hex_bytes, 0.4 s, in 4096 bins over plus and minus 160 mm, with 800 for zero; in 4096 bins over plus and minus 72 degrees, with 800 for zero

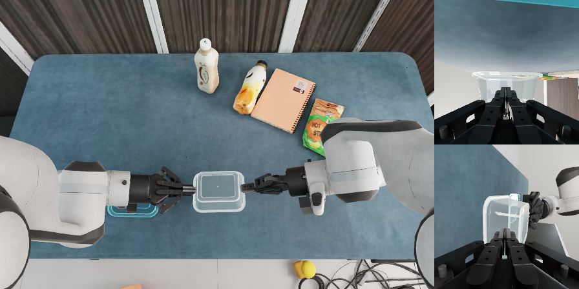R 68 794 230, -94 33 -4, -33 -95 -1, 1. L -94 800 227, 94 32 6, -7 2 100, 1. Camera 873, -2 91 41, 100 2 0

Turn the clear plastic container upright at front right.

89A87859E7217EE800FFF6827729BF81A71D802FFA
